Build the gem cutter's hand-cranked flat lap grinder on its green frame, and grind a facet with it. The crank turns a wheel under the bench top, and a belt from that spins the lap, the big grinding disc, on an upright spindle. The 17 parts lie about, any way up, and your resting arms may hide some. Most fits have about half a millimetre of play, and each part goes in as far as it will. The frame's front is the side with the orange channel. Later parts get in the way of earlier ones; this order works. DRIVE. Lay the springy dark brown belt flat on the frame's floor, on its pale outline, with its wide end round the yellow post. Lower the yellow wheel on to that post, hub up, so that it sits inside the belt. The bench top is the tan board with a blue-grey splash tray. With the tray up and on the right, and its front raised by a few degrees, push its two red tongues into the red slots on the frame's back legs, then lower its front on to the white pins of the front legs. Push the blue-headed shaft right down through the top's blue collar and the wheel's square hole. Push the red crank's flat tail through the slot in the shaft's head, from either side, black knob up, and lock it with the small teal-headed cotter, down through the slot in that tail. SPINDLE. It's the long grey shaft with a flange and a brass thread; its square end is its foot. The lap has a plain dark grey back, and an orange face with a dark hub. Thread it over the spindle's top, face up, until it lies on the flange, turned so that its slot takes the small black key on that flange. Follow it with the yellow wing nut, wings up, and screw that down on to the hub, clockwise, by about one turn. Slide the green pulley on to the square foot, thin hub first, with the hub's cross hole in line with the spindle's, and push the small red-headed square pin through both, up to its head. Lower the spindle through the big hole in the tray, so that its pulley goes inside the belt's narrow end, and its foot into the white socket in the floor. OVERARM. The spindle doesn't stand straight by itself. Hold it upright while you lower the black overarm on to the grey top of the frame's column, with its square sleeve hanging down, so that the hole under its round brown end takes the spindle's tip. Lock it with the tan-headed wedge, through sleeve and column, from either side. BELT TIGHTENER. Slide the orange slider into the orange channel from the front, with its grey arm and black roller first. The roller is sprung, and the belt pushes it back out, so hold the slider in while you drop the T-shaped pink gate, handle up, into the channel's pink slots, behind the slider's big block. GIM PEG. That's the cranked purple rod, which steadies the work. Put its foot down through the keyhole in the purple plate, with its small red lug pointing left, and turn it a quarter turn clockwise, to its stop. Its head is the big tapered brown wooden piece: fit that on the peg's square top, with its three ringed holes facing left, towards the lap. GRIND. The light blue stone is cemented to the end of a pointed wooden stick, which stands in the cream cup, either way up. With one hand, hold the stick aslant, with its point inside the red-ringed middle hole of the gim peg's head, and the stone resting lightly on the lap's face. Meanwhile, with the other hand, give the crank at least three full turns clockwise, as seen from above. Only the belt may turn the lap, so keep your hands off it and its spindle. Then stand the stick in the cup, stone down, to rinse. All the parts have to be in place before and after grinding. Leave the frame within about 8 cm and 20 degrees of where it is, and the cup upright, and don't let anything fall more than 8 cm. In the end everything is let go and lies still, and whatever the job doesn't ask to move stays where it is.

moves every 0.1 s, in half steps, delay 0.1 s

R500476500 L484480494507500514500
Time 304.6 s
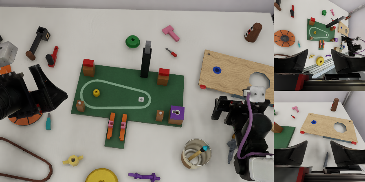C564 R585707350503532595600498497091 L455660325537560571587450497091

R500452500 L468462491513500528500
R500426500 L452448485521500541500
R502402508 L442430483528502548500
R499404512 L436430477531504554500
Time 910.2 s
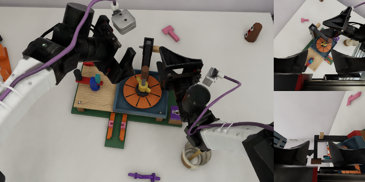C564 R525674370478498597503600503075 L496666357571556543556492417091

R483502493488488471513 L428536543498496528500
R478510500486486467505 L426538539497498529500
R476504501485482461500 L413538548498498532500
R479496503489484469500 L425534541497498527500
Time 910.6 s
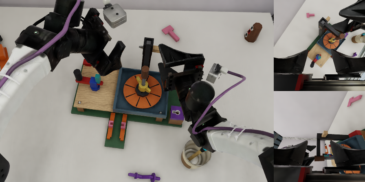C564 R524671368474503596513599501089 L487668363565562544557499418091

R482496498491482467500 L420538533496498528500
R483504496489482466500 L419540528493500529500
R486508496488480461500 L408540533493500532500
R489504498489484469500 L423536528492500526500
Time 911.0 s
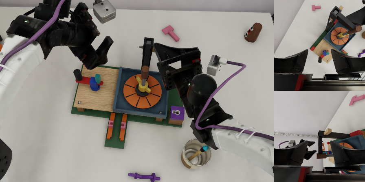C564 R521669367467509594525597500089 L477670369558568545558504419091

R492500494492482468500 L417540524491500528500
R494504491491482467500 L415542515489502527500
R493506488490478464500 L403542519488504528500
R496502492493482471500 L418536515489502524500
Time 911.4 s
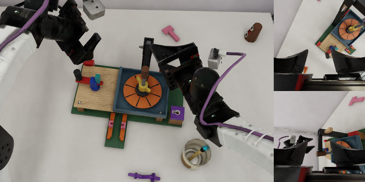C564 R521668365461517590538592500089 L465673374551574544557510418091

R495504489493480471500 L414540510488502526460
R494508487492480468500 L415544501486504524460
R497508483492476466500 L402544502485506526462
R496502488494482472500 L418538503487504523489
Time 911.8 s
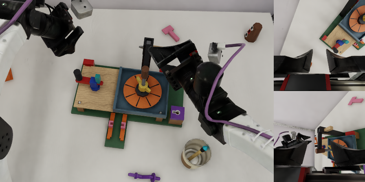C564 R521667363456522587547588501089 L455675376545578542556512418051

R498502484494480472500 L413542500486504522493
R499506483493478471500 L413544493483506522500
R500508478492474468500 L403544493482508524500
R501504484495478475500 L419540492484506521500
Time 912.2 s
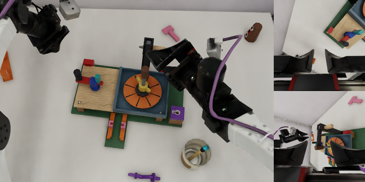C564 R521667360451529582557582504089 L444678378540583540554514417043

R501504481495476475500 L415544484481506518500
R500508478495474475500 L415546477479508517500
R501508474494472472500 L406548478478510519500
R500504478496476478500 L421544481480508516500
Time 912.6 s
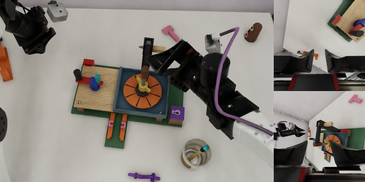C564 R521668357447536577564576509089 L433681378535587536551515415043

R501504477496474478500 L418548474479510517500
R501506477496472478500 L420548468478512514500
R503508473497470476500 L410550466477512516500
R503506478497474479500 L426542470479510513500
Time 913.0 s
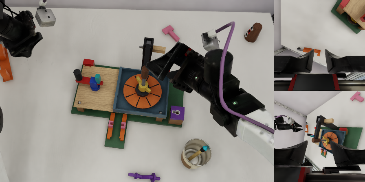C564 R522669353442543569570570516089 L420686377530590530547513413043

R501506474499472480500 L422548465478510512500
R502506472499470480500 L427552461476512511500
R503506471499466480500 L417556459474514509500
R501502477498472484500 L431548463477510509500
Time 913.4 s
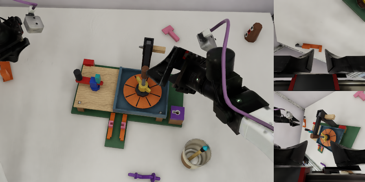C564 R522670350438547563573564523089 L411690375528593525544511411043

R502502475498470484500 L431558459476510508500
R502506472498468484500 L436564455477512506500
R502510468498464484500 L432572450475514505500
R502508475499470487500 L447570453476512503500
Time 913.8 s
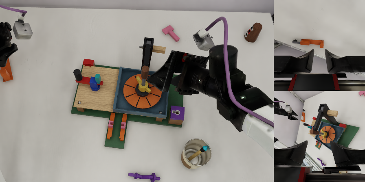C564 R523671346434552554573559534089 L400695373525595520539509409043

R501512469497462486500 L465560459477508502500
R500516464498456484500 L485544468480506501500
R501520460500446486500 L497530476484506502500
R501532455499440487500 L498528477486504500500
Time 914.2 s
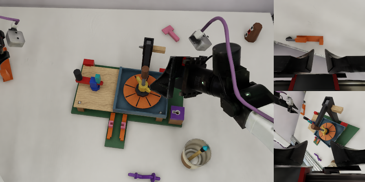C564 R524671342429555544570554547089 L395699370525595517538506408043

R500542457498436492500 L498528477486504500500
R498548456499434494500 L498526477486502500500
R496548459499434502500 L500522478487502498500
R493544460503434507500 L502512482489500498500
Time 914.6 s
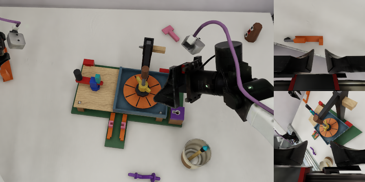C564 R525675338423557528560550563089 L394701369524596514537504407043

R493540464504436515500 L502502489
R493538467507440519500 L502496494
R492530473504450519500 L500494500
R492526476502460518500 L499494504
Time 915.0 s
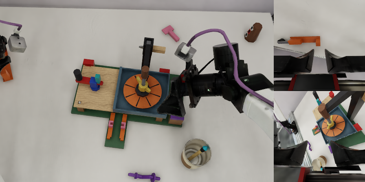C564 R525682335415552508537548579089 L395703367526596509536499407043

R493522478499468519500 L499494504
R494522479498474518500 L499494504
R496526481493476517500 L499494504
R497532479492478516500 L499494504
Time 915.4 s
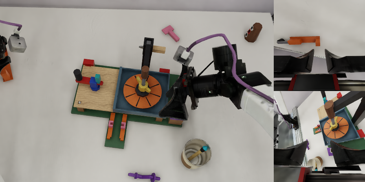C564 R525683334412548502526545585089 L395703367526596509536499407043

R497536479492478516500 L499494504
R498530477488482514500 L499494504
R498524477486486510500 L499494504
R497522476483490508500 L499494504
